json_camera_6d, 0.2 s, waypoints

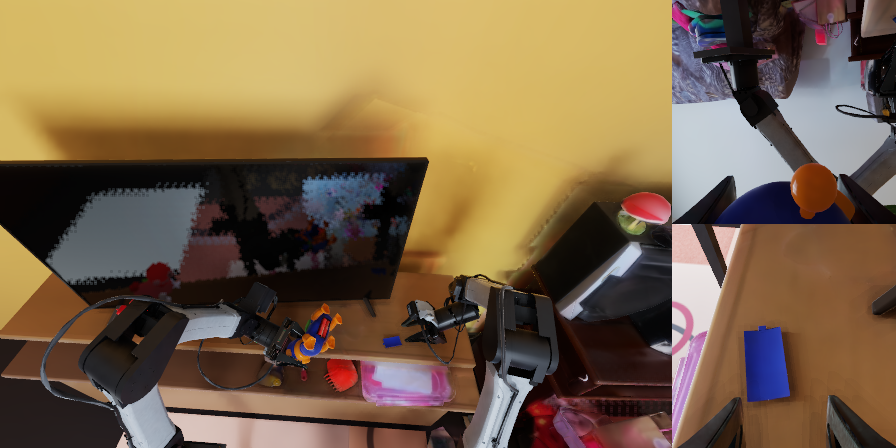R 205 306 827, -80 47 38, -8 -71 70, 42. L -71 321 715, 90 43 -9, 39 -71 59, 51. Camera 836, 2 -70 -71
{"right": {"position": [0.205, 0.306, 0.827], "rotation": [-0.601, -0.528, -0.599, -0.078, -0.708, 0.702], "gripper": 0.042}, "left": {"position": [-0.071, 0.321, 0.715], "rotation": [-0.186, 0.565, 0.804, 0.394, -0.707, 0.588], "gripper": 0.051}}

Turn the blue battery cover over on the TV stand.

{"right": {"position": [0.204, 0.308, 0.827], "rotation": [-0.602, -0.530, -0.597, -0.080, -0.704, 0.705], "gripper": 0.042}, "left": {"position": [-0.071, 0.320, 0.715], "rotation": [-0.186, 0.564, 0.805, 0.394, -0.707, 0.587], "gripper": 0.014}}
